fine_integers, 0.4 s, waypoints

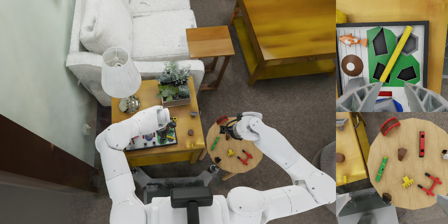R 350 -297 316, 20 -5 -98, -24 -97 0, 108. L 462 67 110, 6 -5 -100, -100 -7 -5, 27. Camera 17 59 1433, 40 -2 -92, -7 -100 -1
34982,-29690,31608,30744,-3815,3224,10774,46194,6712,11015,-22864,21440,-1124,2745

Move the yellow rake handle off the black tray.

34985,-29695,31607,30750,-3801,3253,10774,46887,4958,5983,-17345,26121,62,2726
